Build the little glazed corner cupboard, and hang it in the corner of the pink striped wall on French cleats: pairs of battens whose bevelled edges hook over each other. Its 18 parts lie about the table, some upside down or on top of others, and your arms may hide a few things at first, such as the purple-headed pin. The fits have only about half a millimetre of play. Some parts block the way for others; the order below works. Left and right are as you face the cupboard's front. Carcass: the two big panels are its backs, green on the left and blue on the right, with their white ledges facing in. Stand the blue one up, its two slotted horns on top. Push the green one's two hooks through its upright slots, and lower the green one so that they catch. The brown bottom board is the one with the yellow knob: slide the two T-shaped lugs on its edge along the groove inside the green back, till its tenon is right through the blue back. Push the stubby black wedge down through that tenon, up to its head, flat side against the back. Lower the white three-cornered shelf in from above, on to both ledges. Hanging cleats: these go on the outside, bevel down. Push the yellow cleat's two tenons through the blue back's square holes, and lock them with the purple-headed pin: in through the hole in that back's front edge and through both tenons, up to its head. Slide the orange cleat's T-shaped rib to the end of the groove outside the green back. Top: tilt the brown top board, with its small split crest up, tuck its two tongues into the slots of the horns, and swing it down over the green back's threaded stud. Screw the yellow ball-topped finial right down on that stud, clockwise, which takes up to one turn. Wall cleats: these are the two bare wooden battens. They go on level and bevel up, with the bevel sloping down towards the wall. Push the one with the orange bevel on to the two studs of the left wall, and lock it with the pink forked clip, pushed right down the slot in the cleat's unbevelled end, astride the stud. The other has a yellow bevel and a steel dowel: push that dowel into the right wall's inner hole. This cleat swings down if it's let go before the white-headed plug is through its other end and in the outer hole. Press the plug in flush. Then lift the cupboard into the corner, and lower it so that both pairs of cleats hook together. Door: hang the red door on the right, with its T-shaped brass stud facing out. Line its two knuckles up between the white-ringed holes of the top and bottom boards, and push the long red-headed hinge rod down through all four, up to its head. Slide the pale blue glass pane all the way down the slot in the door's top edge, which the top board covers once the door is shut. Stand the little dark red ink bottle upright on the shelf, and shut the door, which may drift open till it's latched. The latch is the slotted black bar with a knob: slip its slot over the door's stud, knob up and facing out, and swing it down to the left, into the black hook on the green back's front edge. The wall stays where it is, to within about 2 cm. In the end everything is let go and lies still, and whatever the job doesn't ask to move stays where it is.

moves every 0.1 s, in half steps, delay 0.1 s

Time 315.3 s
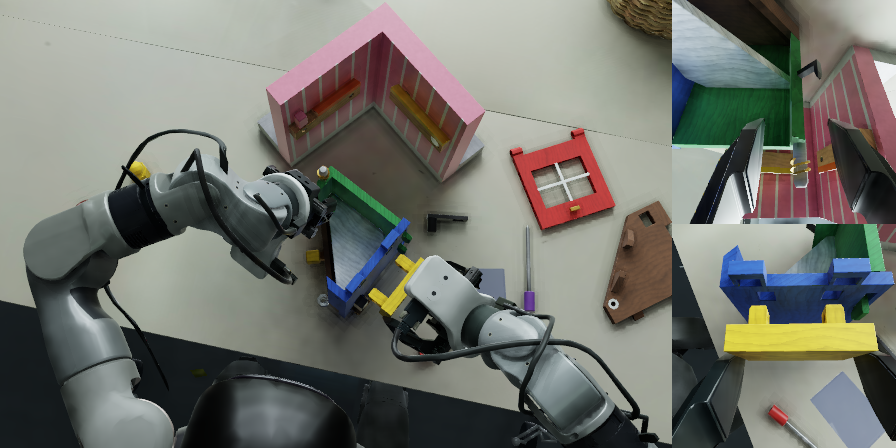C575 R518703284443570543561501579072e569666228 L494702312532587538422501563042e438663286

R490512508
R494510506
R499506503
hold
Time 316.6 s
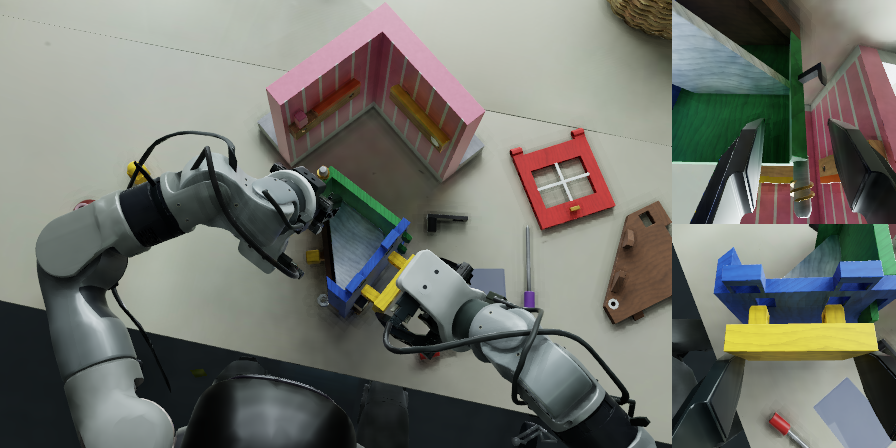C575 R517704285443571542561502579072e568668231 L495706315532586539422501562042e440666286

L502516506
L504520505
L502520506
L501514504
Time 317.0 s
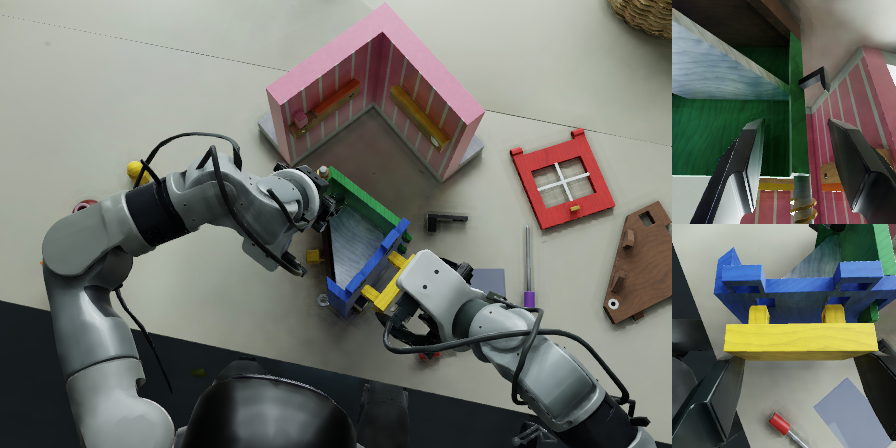C575 R517704285443571542561502579072e568668231 L496709316532586539422501563042e441667287

L499508503
L500504500
L499504498
L499504498
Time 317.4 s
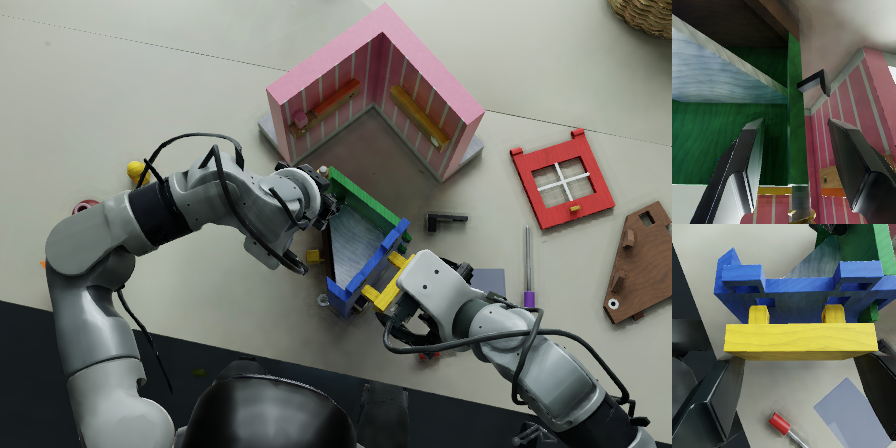C575 R517704285443571542561502579072e568668231 L496710316532587539422501562042e441667287

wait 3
L500502500500500500460
L500500500502500499460
L500500500502500499471
L498500501500498500490
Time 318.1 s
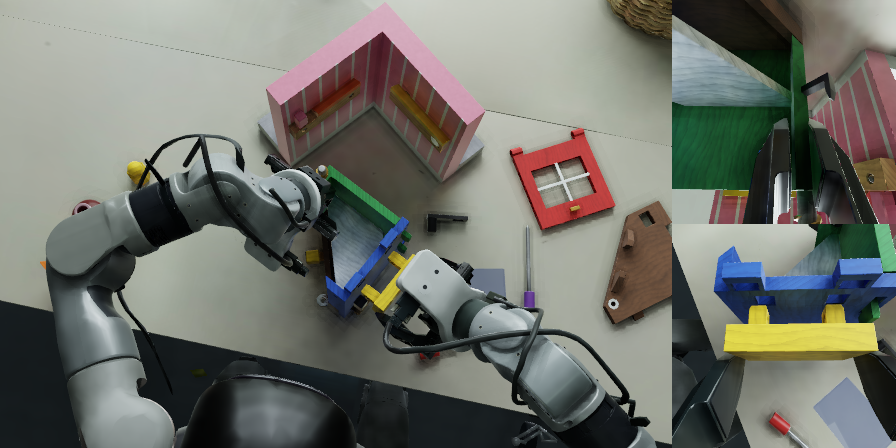C575 R517704285443571542561502579072e568668231 L496710316532586539422501563010e441668287

L499500503500498500490
L498500501500498500490
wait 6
R499500504502500499490
R500500511
R499502509
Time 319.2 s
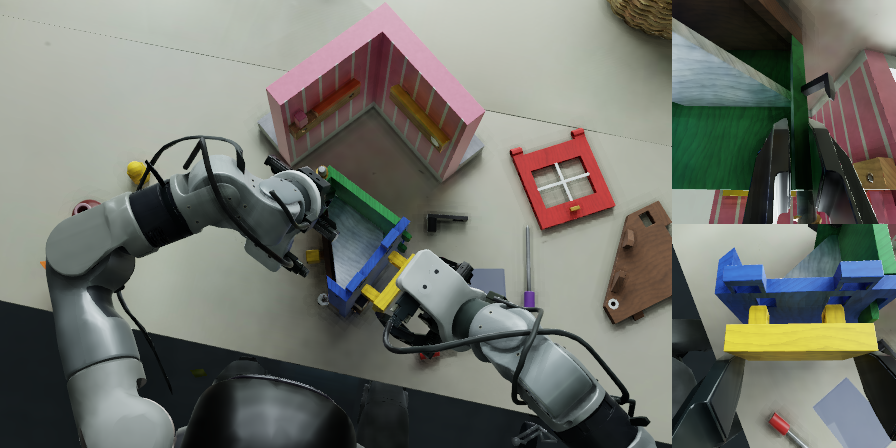C575 R517704286443570543561501579072e568668231 L496710316532586539422501562010e441668287

R499504504
R500504500
hold
hold
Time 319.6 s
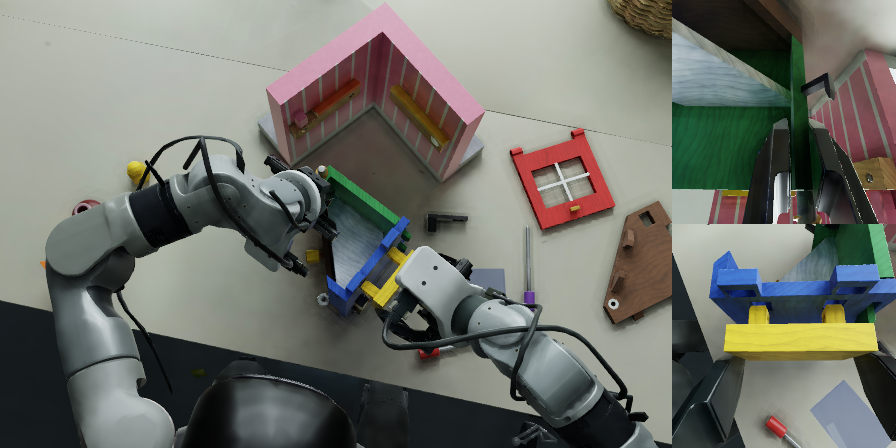C575 R517705286443570543561501579072e568669232 L496710316532586539421501562010e441668287

hold
R501500502
hold
hold
hold
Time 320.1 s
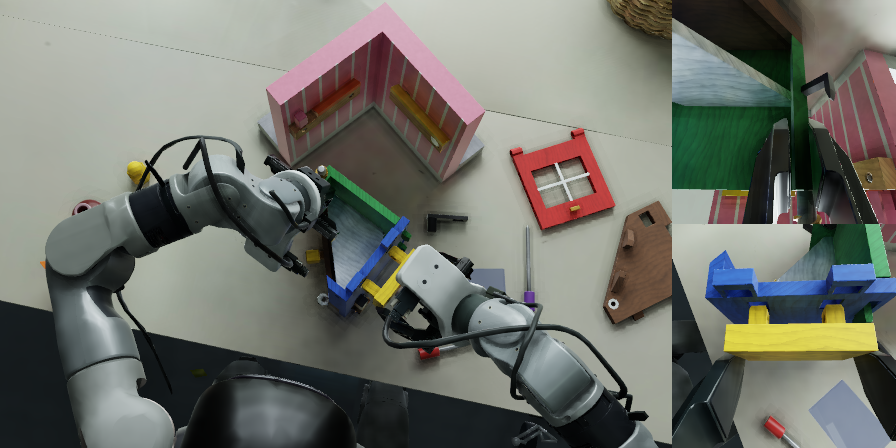C575 R517705287444570543562501579072e568669232 L496710316532586539421501562010e441668287

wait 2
R497500503
R495500504
R493500505
R494502502
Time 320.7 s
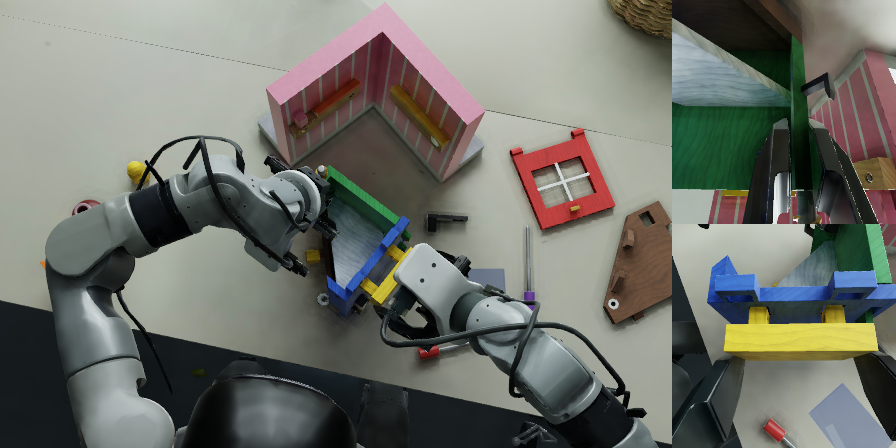C575 R516704287443570543561501579072e568669233 L496710316532586539421501562010e441668287

R492502503
R495502504500498500490
R496502501
hold
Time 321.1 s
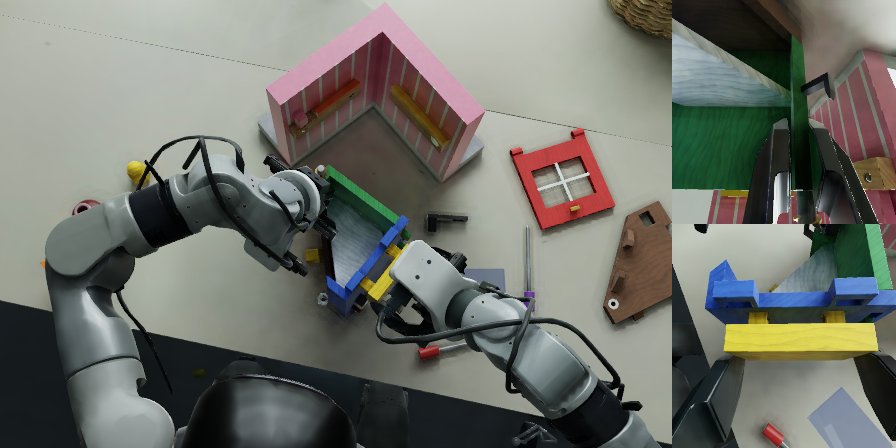C575 R515704288443570543561500579072e568670234 L496710316532586540421501562010e441668287

hold
hold
R495500504
R491500505
R487500507
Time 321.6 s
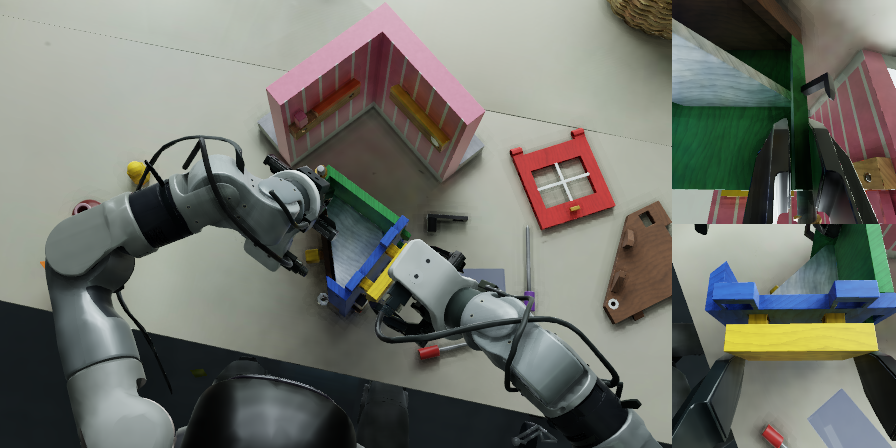C575 R515704288443570543560500580072e567671235 L496710316532586539421501562010e441668287

R488502508
R488502508
R488502508
R493502505
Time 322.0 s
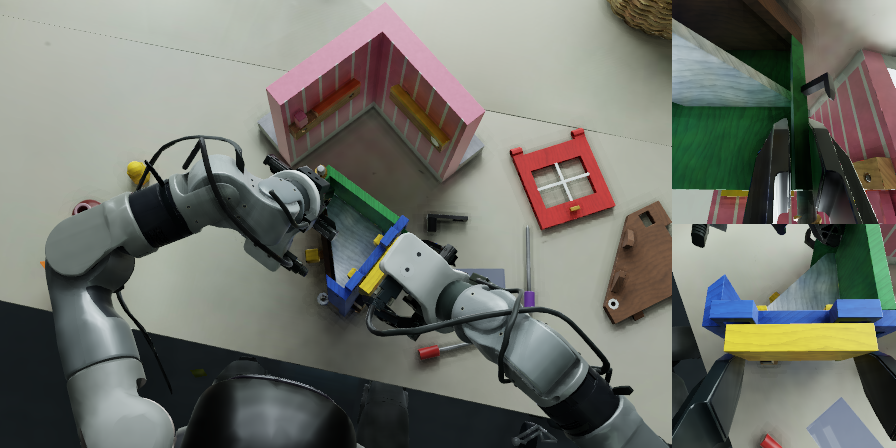C575 R513704290443570543560500580072e567672238 L496710316532586539421501562010e441668287

hold
hold
hold
R499500498499498503514
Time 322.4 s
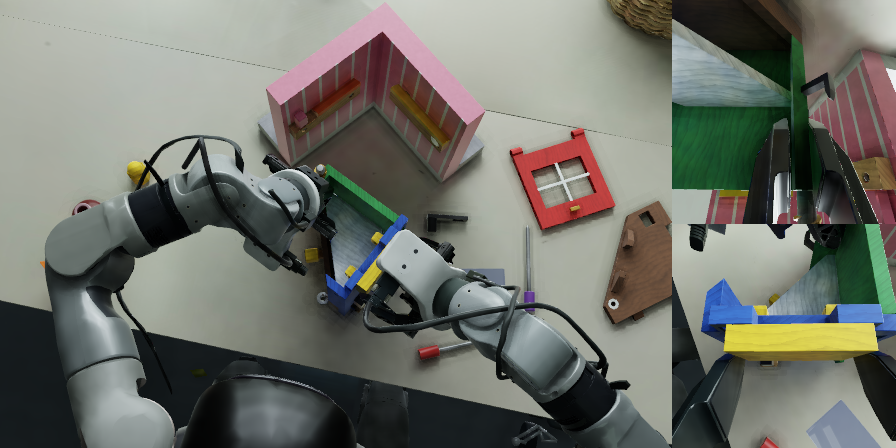C575 R512704291443570543560500580072e566672239 L496710316531586540421501561010e441668287

R499500498499498503512
R497500499499498503511
hold
hold
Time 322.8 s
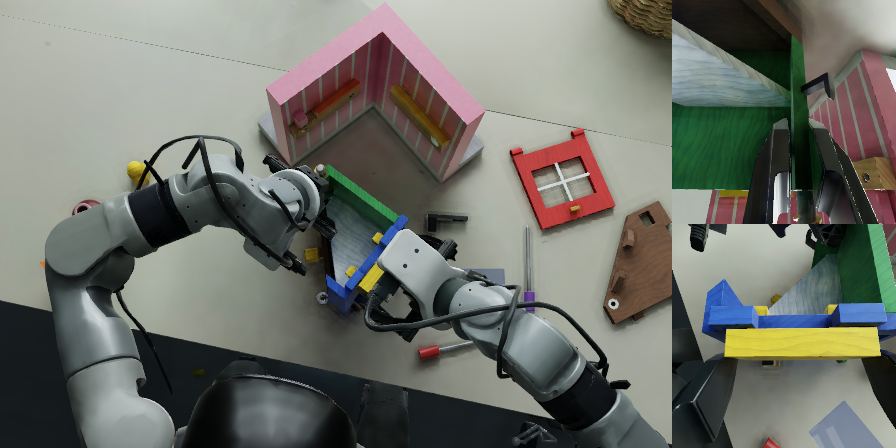C575 R512705290442570542560502580082e566673239 L496710316531586540421501561010e441668287

hold
hold
hold
hold
R514484493501502497500
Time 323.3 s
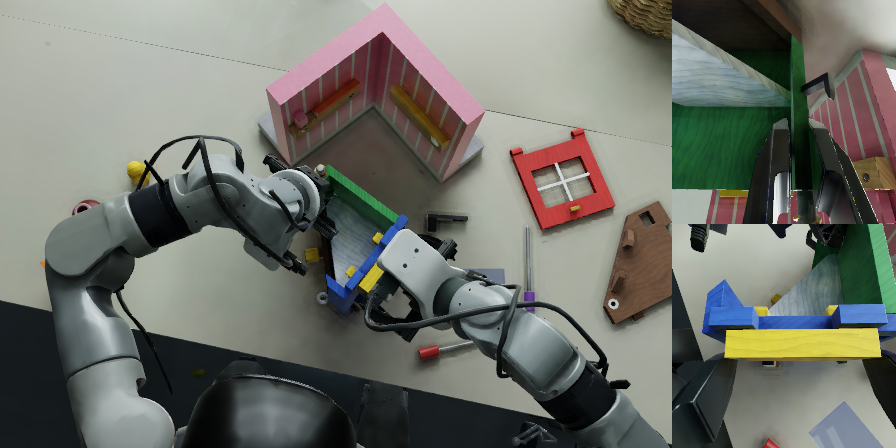C575 R512705290442570542560502580082e567671238 L496710316531586540421500561010e441668287

R524470485
R530460477
R527458474
R513470483
